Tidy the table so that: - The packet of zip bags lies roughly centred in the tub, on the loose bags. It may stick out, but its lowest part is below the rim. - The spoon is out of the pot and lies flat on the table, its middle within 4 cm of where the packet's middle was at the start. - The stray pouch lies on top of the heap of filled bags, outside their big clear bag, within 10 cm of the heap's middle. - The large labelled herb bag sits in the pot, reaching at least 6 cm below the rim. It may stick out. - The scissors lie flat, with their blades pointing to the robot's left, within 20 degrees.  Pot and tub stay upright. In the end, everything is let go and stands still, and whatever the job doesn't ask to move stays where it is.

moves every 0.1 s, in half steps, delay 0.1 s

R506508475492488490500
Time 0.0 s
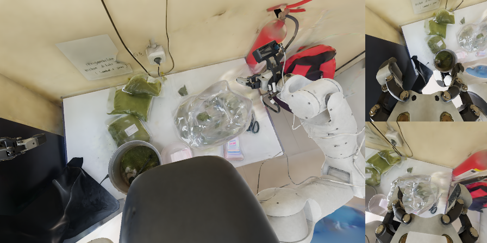C574 R563646342461560570587499549121e633648248 L401610274501583556600499500120e412574162

R513518452483478477500
R523522436477472468500e516448485
R527526422474466463500
R529528419472464463500
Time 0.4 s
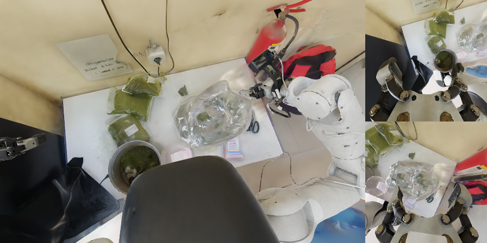C574 R565650330462575553575492565121e634641247 L401610274501583556600499500120e412574162

R527528420472464463500
R527530420472464463500
R536530418474464461500
R532542415475458465500e493396453
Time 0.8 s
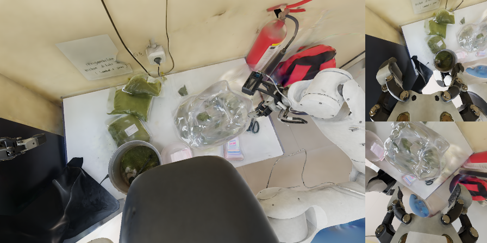C574 R569656313472593526551491586121e636625242 L401610274501583556600499500120e412574162

R524554413476452472500e489420460
R518570416479448485500
R512578421482446496500
R501588433487446511500e506500458
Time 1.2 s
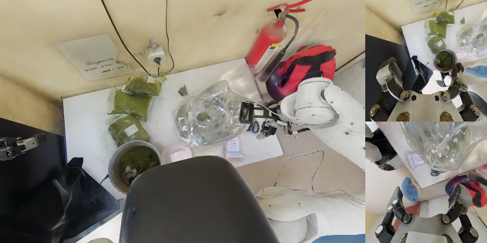C574 R574671293483598500509501600121e636613234 L401610274501583556600499500120e412574162

R495592441490448524500e506502456
R490596446492462519500
R493556470495486511500
R491514488496494509500e514638503
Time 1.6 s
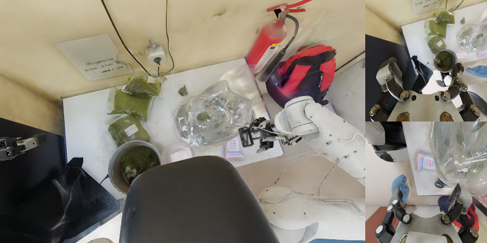C574 R572688284472596489483506598121e638620229 L401610274501583556600499500120e412574162

R497496503501496506500e509614504
R490494508503494505500e504582511
R490492508503494503500e500546510
R492492508
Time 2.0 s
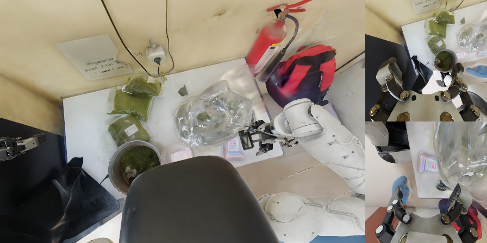C574 R572687284470595489481505598121e639632229 L401610274501583556600499500120e412574162

R501498504
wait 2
R500502500e500500498
R500504498500504502500e500496492
R501510496497510503500e501492486
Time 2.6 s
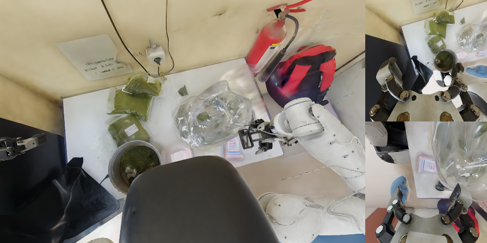C574 R572687284469595489481505598121e639633228 L401610274501583556600499500120e412574162

R506514493495516503500e501486480
R506518493495518505500e502480476
R510520494495520503500e501472471
R514522495498522501500e499462471
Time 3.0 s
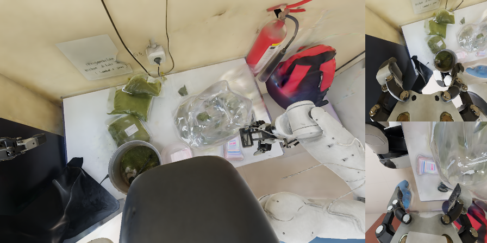C574 R573690284465593491492507599121e639630225 L401610274501583556600499500120e412574162

R517524498500522502500e497454470
R523524499500522500500e494446474
R526524502501520496500e490438481
R528522504503514495500e486430490
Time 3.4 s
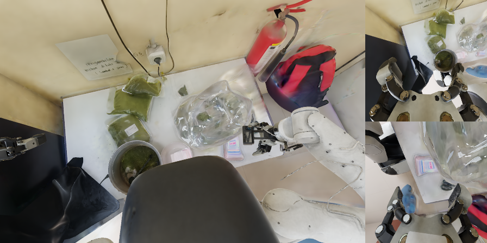C574 R576695285463593498509505599121e638619220 L401610274501583556600499500120e412574162

R527520506508508494500e480424497
R525520506508504494500e474420506
R518518502506496493500e471420518
R512518501506490491500e466422529
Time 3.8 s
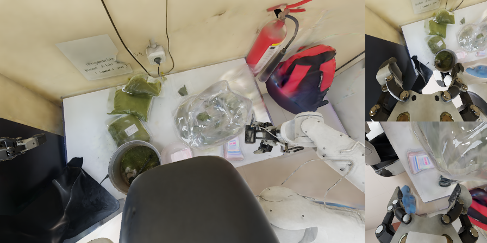C574 R580698287465594505513499599121e634606220 L401610274501583556600499500120e412574162

R503518497506484493500e462426538
R493516488503476495500e458432546
R484518480499472498500e457440552
R477518474496470499500e456450555
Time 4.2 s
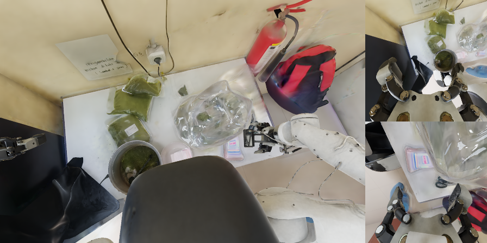C574 R579701286467594504497494600121e626591229 L401610274501583556600499500120e412574162

R474518469496470501500e456458555
R473518465493472503500e459468552
R476516463491474502500e464476547
R477512468491478502500e470484540
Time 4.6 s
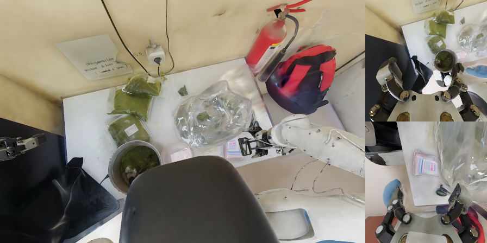C574 R573704281465594494477497597121e618584238 L401610274501583556600499500120e412574162

R482508473493484503500e478490532
R490506483495490503500e487494520
R496504493e494498509
hold
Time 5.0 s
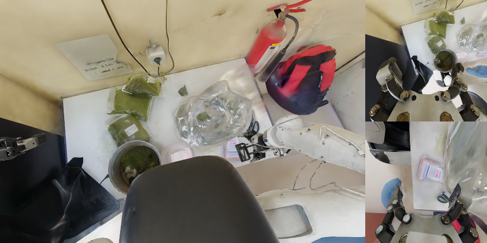C574 R571705277464593488470500595121e615582243 L401610274501583556600499500120e412574162

hold
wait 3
R498510500498484501500
R496520499497470505500
R494530499493460511500
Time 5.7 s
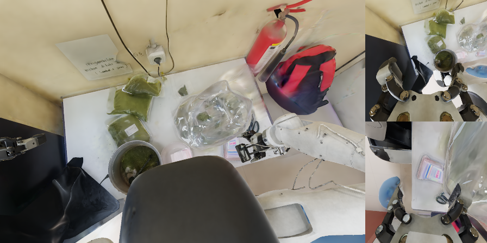C574 R571706277465592485462501592121e616584246 L401610274501583556600499500120e412574162

R492536498491454510500
R492538500491452510500
R490538498491452512500e490544570
R492538498491452512500e472536574
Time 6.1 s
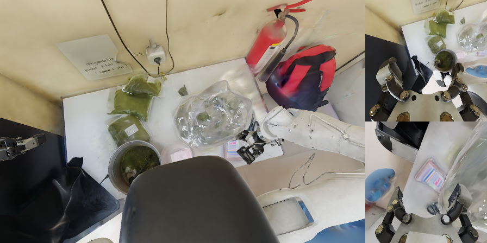C574 R569714277466588466430500571121e619596258 L401610274501583556600499500120e412574162

R499540496490450508500
R497540497490452508500
R495540497492452508500
R497536495492456508500
